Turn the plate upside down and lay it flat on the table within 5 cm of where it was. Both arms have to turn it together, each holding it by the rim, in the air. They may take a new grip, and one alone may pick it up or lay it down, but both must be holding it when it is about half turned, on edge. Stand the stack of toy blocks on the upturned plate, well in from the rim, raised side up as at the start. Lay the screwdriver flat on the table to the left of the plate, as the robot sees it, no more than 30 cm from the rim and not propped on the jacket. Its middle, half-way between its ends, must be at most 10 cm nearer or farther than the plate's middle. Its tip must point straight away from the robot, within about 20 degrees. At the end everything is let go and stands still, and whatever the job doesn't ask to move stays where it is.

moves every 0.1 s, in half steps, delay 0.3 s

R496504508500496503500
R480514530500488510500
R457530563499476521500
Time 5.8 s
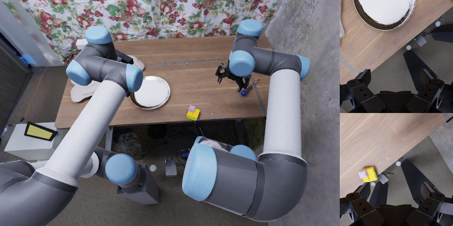C561 R563674381500600494581497442085 L439671375500600498581499441085

R433546594500464533500
R411564618500456543500
R391580631503450550500
R375596636504446555500
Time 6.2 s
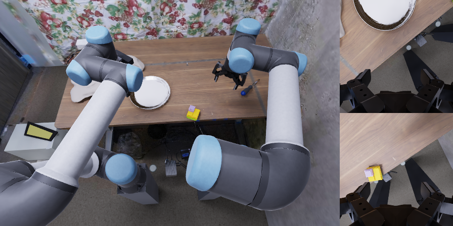C561 R558677388492599493586503450085 L439671375500600498581499441085

R362608633506446558500
R355618623509448558500
R353622607512454559500
R360622587514460555500
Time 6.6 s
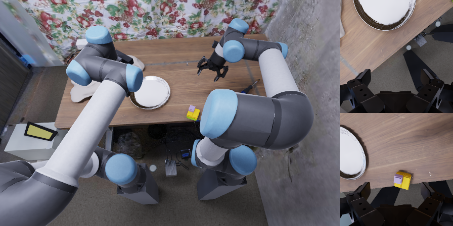C561 R538691412464593489592533479085 L439671375500600498581499441085

R374614569513466550500
R394602548512474542500
R419580532509482531500
R448552514505490519500
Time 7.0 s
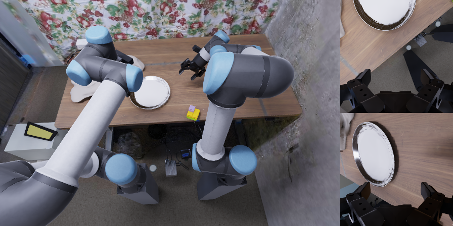C561 R513713431438576481576564507085 L439671375500600498581499441085

R476524505502494509500
R493508500
hold
hold
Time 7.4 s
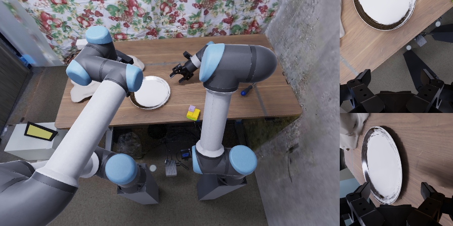C561 R499726437427565478562576519085 L439671375500600498581499441085

R498502497
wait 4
L502506506499498498500
L509522521496490491500
L518546544493478480500
L521570567491466472500
L517592585489458463500
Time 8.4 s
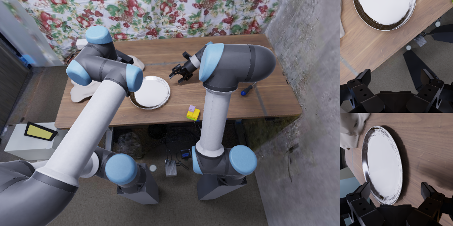C561 R499726437427564477562576519085 L439671376501600498581498442085

L506608596489450456500
L491620600488446451500
L474628598488444448500
L457628588492444446500
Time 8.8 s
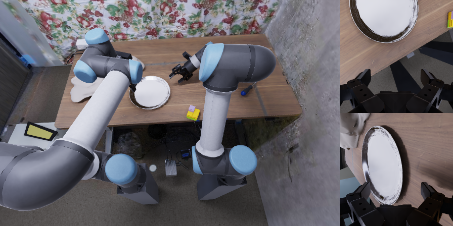C561 R499726437427564477562576519085 L442684389520598495589479460085

L441624575494446446500
L432612557497448450500
L431598538496454455500
L437580520498462461500
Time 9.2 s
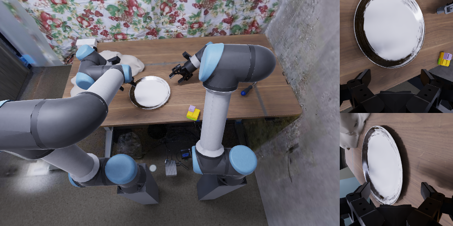C561 R499726437427564477562576519085 L437706406552585502585448494085

L450560508500472470500
L468538501500484480500
L486518498498492491500
L496508498
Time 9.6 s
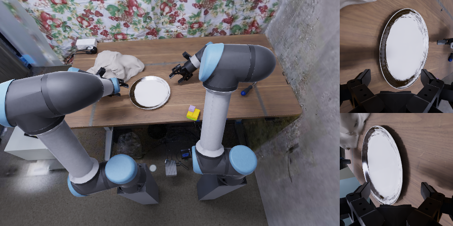C561 R499726437427564477562576519085 L425723414570568519567427515085

hold
hold
hold
R500504500500500500460 L503504498500500500460
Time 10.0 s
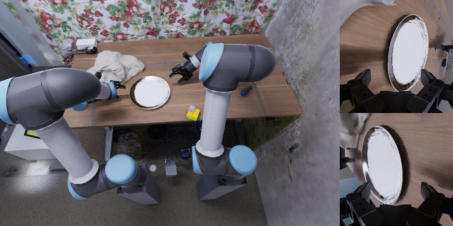C561 R499726437427564477562576519085 L422726414573564523561423519085

R499506498500502500460 L504508499500500500460
R495514496500502500460 L507516500500500500460
R491518494500500500460 L510520500500500500460
R488522494500500500471 L512524499498500501471
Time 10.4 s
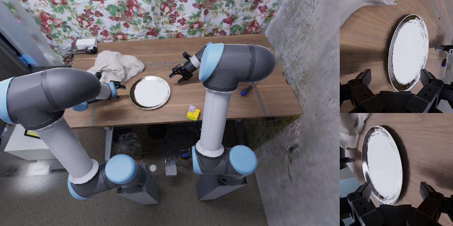C561 R499727437427564477562576519075 L423726414573564523561423519076

R488524494500500500484 L514526499498500501481
R487526493 L514528499
R488526494 L514528499
R485522494 L514526499
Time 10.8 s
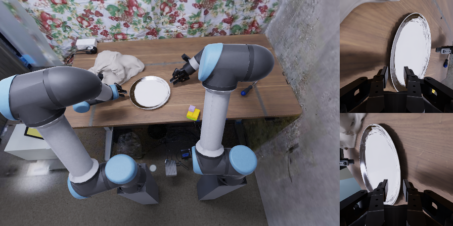C561 R497730436427564477562577518026 L424730414573564523562424519026

R485520494 L516522501
R482514493 L520516503
R481510495 L521512504
R481506495 L522510506
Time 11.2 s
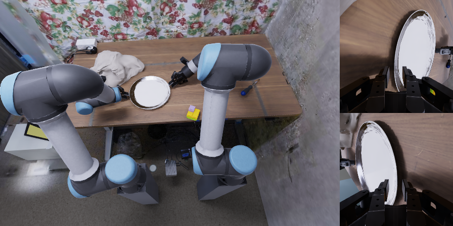C561 R494734434427564477562577518024 L426734414573565523562424519024

R482506496 L519508505
R488504497 L515504503
R489502498 L511504502
R494500499 L506502501
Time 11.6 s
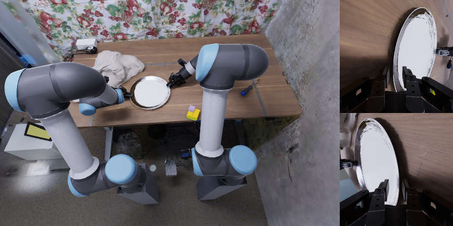C561 R491736433427564477562577518024 L430736415573565523562424519024

L503502500
R501498502500500500476 L502500499500502500476
R501496502500500500476 L502498499500502500476
R501496502500500500478 L503496500500500500477
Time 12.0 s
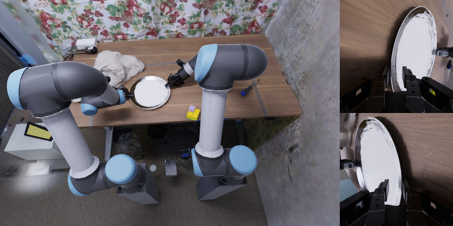C561 R489737433427564477562577518024 L431737415573565523562424519024

R500494503501500502493 L501494502500500500493
R500492503503500500493 L501492502502500499493
R500490503503500500493 L501492502502502499493
R501486502 L501488502
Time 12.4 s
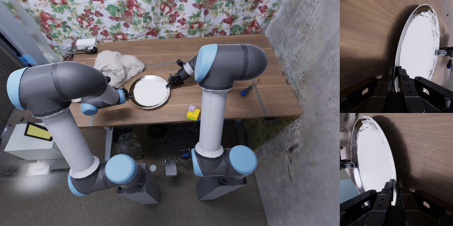C561 R489737432427564477562577518007 L432737415573565522562424519007

R500484503 L501486502
R500476503 L501478502
R500470503 L501472502
R500464503 L501466502
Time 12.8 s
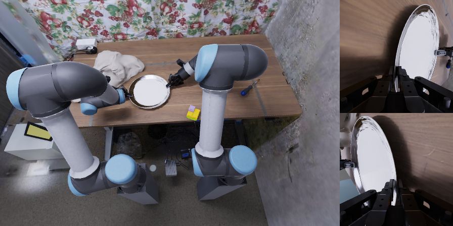C561 R489736432427564477561577518007 L432736415573564522561423519007

R501462504 L501466502
R499462506 L500466503
R499462506 L500466503
R499468506 L500472503
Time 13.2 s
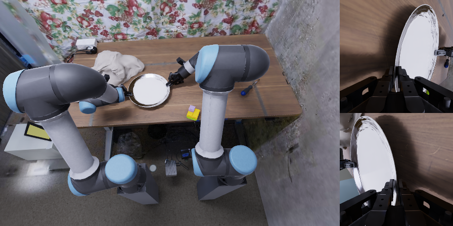C561 R489732432427564477561577518007 L432732415573564522561423519007

R501474504 L501478502
R501482504 L501488502
R499488506 L501492502
R499490506 L501494504
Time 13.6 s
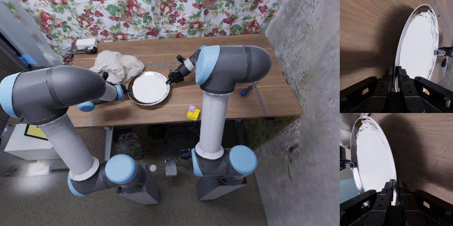C561 R489727432427564477561577518007 L432727415573564522561423519007

R499490506 L501494504
R500492503 L501496502
hold
hold
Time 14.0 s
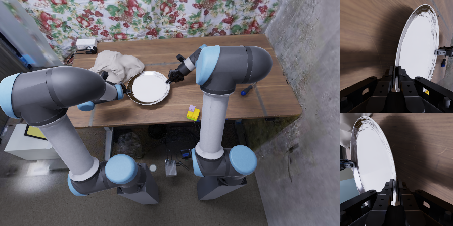C561 R489726433427564477561577518007 L432726415573564522561423519007

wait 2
R500496500493500500493 L500496500493500498493
R500492500487500500493 L502490499488500494493
R500482500473500498493 L502480499477498487493
R502476499465502497493 L502474499471498482493
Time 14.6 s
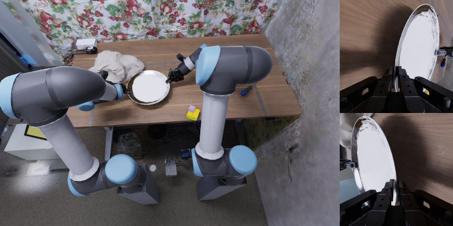C561 R489725433427564477561577518007 L432726415573564522561423519007

R500472500456502496493 L500468500464498479493
R500474497455502497494 L500466500461498479493
R500474497455502497494 L499468498460498478494
R500474497452504496494 L499468498460496478494
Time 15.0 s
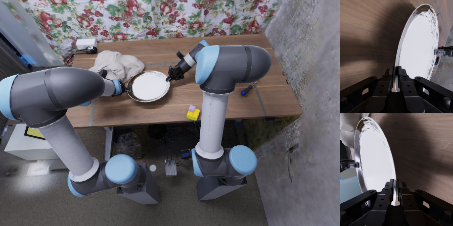C561 R490721433427560467562578505006 L432722415579561513555422531007

R500474497454506495494 L497468500460496478494
R502474499452506496494 L498468501459494479494
R502474499454506495495 L498470501459494479495
R500474500454506495495 L498470501459494479495
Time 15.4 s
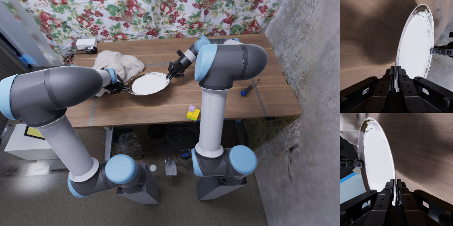C561 R490715432428550453564575482005 L432716414586551500543426551005

R500474500454506492495 L497470500460494480495
R502474499454506492496 L497470500458494482496
R502474499453506491496 L499470498458496484496
R502474499454504490496 L498470501456498486496
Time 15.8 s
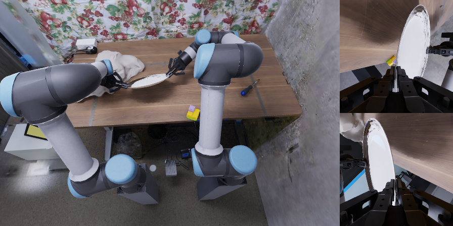C561 R490709432427538443565564459004 L432710414592538492532437570004

R500474500455502487496 L498470501457500487496
R500474500455500487496 L497470500457500487496
R500474500455500487496 L497470500457500487496
R500474500455500487496 L497470500456500486496
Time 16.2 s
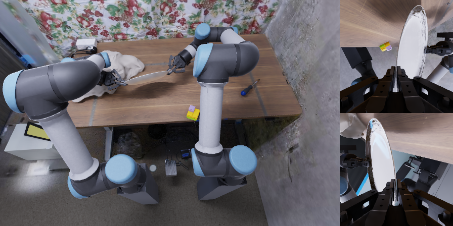C561 R490703432427525436567546442004 L432704414596525486525455586004

R502474499455500487496 L498470501456500486496
R502474499455500487496 L497470500456500486496
R500476500455500487496 L497470500456500488496
R500476500456500486496 L497470500456502488496
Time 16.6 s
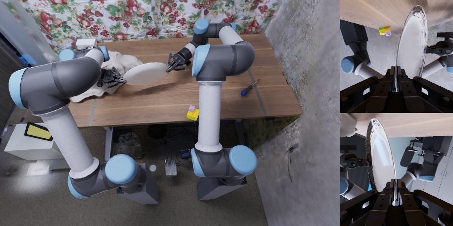C561 R490697432429512431570522432004 L432697414597512481522478595004

R500476500456500486496 L497472500456502488496
R500476500455500487496 L497474500456500486496
R501484502455500487496 L498480501456500486496
R501490502455502487496 L498486501456500486496
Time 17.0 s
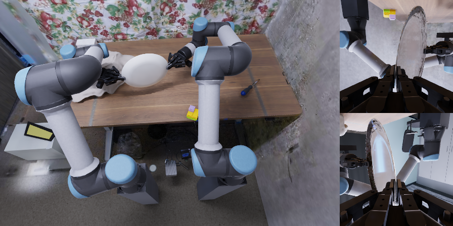C561 R490691432429499429571497429004 L432691414598498479521503598004

R501498502456502486496 L498492501457500487496
R500502503455502487496 L498496501456500486496
R500506503455500487496 L498500501456500486496
R500506503455500487496 L498502501456500486496
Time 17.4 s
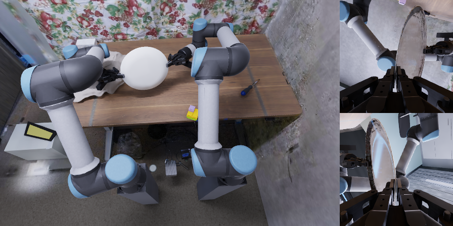C561 R490686432428486432569472433004 L432687414597484481523527594004

R501506502460500488496 L498502501462502489496
R501508502466500491496 L498502501467502490496
R501510502478500494496 L498502501480500493496
R501510502486500498496 L497502500489500496496
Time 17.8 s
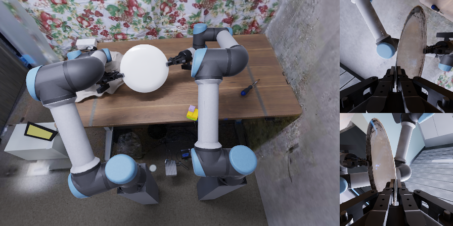C561 R490685432427475437566450444004 L432687414595472487526549583004

R500510500494502499496 L493504500497500500540
R500508500 L487508500497500500540
R500508500 L478510501497500500540
R503506500 L471514502499500498534
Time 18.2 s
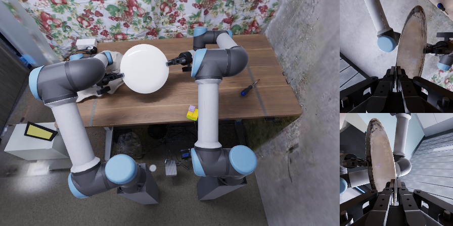C561 R490685432426470440564442450004 L432686414594467491528558577004

R503504500497500500496 L467514503500500500521
R498512501493500490496 L466510498506502501510
R493520500487500483496 L466506495507502502500
R491520502487500483496 L471504495508502501500
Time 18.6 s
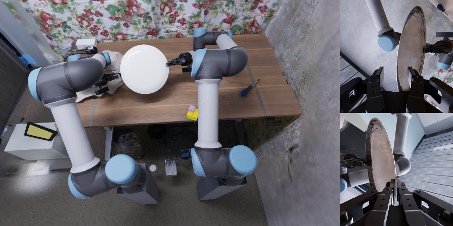C561 R490686432425469441564441450004 L429688415594467491528558576046

R491520502485502481496 L473500491513504500520
R490522503483502478496 L473494488520506503520
R487528503479502473496 L472490483524508505532
R487526503481502472496 L472488483524506505520
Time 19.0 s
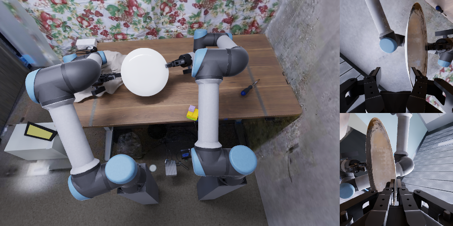C561 R489690432423472443558432455004 L423688414594468488528555579051

R487524503481502472496 L471486482524506505514
R487524503481502472496 L471486482524506505500
R487524503479502473496 L471486482525508506500
R487526503479502473496 L474488482525508506500
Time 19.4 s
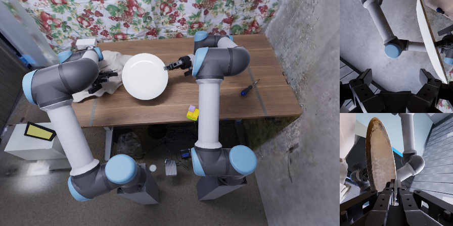C561 R486695433418478447545419464004 L419687411594473480531544584083

R487524503479502473496 L472488483525508506500
R487526503481502472496 L472486483525508506500
R487524503481500472496 L471486482525508506500
R486524501481500472496 L473486481525508506500
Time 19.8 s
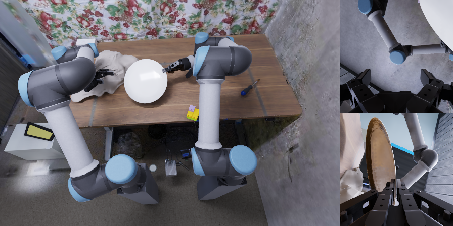C561 R484700433414486451530408475004 L415684408594480472534532589084

R486524501481500475496 L471488482525506506500
R486524501481502475496 L471488482526508508500
R491526502486502475496 L471488482526508508500
R495524504492502476496 L471488482524508509500
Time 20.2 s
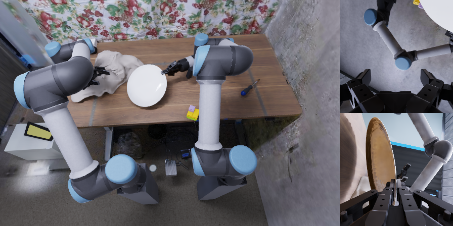C561 R482706434412495452513402487004 L410682405593488464537519591084

R500524503496502478496 L471488482524508509500
R505524506501500479496 L471490482524508509500
R509526506507500480496 L471490482526508511500
R512524506511500482494 L469490483524508509500
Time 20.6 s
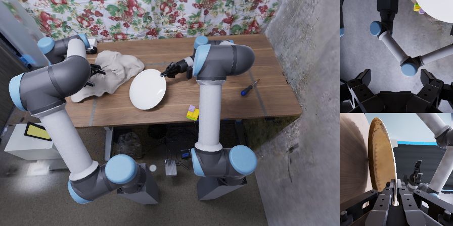C561 R481712434412504453497400496004 L406680402591498459541507591084

R511526504509500483509 L471490482526508511500
R511526504509500483509 L471490482524508509500
R511528504509500483508 L471490482524508512500
R508528504509500483511 L471492482523508510500
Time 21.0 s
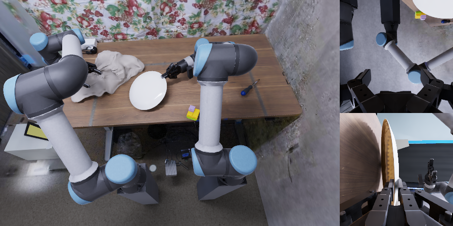C561 R482717436413517454485401492008 L401679399589510455546496589084

R507528502509500483508 L470492480524508512500
R505528504509500483507 L471492482524508512500
R503526500511500484508 L470492480524508512500
R501528502511500484508 L471494482524506512500
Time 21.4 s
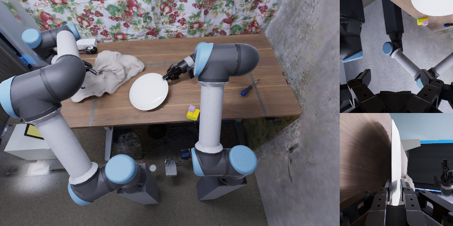C561 R484723436415529455474404487020 L396677396585523452551486585084

R502526499509500483507 L470494480524506512500
R503522500508500484506 L471494482524506515500
R502518499507498487506 L470494480524508515500
R500516500507498490505 L470496480523508513500
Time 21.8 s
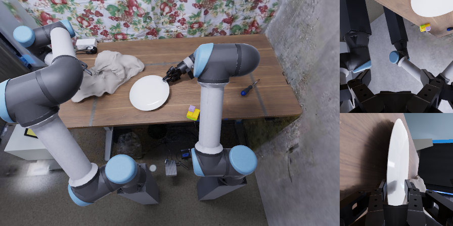C561 R485729437419540457465408482031 L391676393581536453556477579084

R508510504505500494500 L470496480523506513500
R513504507 L470496480524506515500
R520500510503500498500 L471494482522506516500
R520498510503498498506 L471496482522506516500
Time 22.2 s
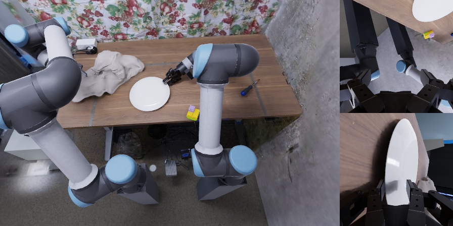C561 R485733437423548459457412478037 L387675390575550456562471572084

R523496513502500499506 L471496482521506514500
R521494514502500499505 L473496481520504513500
R516498511 L480496487514504509500
R513490507506500491500 L484488489510502507500
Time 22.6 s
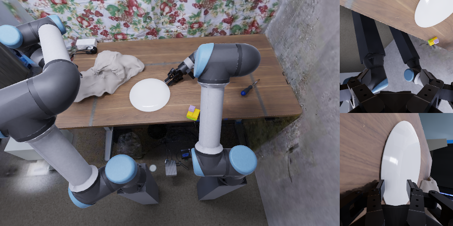C561 R489734438424550459456413477041 L382674387568562461568467565084

R512480509509500483500 L487480493509502506500
R512478509509500483500 L488480491506500505500
R508474507511500482500 L492478496
R505472504513500480500 L496474498
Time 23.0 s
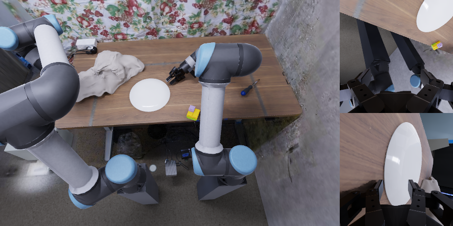C561 R492733440425553460453415476043 L379672385563570466571465561084

R504466502513500475500 L497468500
R504468502513500477540 L496474498
R504468502511500479540 L496480498
R501478502507500487540 L496488498
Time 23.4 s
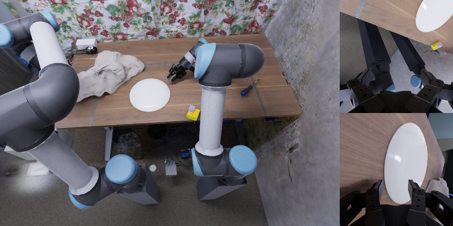C561 R493728441433565464443424470043 L378668385562571467572465560084

R499488498505500494528 L499494498
R497496500502500499516
R498494501
R498494501
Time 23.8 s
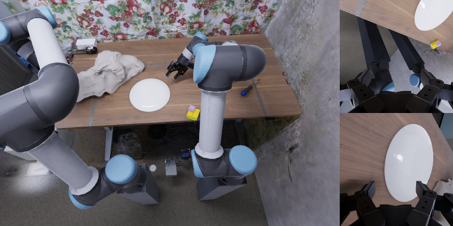C561 R494725442441574468434432466075 L378665385562571467572465560084

hold
hold
hold
hold
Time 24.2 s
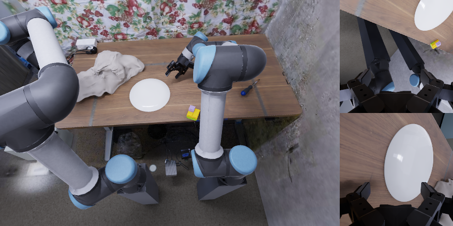C561 R494724442441574468434433466085 L378664385562571467572465560084

R504498492504496499500
R514494469511488494500
R529490435522478489500
R544486403531466481500
R559488380539458475500
R571490363543452470500
R581496353545448466500
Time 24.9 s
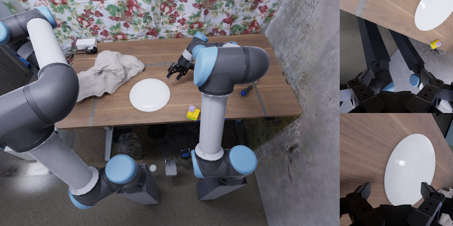C561 R497723434447579470435439454085 L378664384562571467572465560084

R587500353543448464500
R589506359539450465500
R584508373532456466500
R576510392527462469500
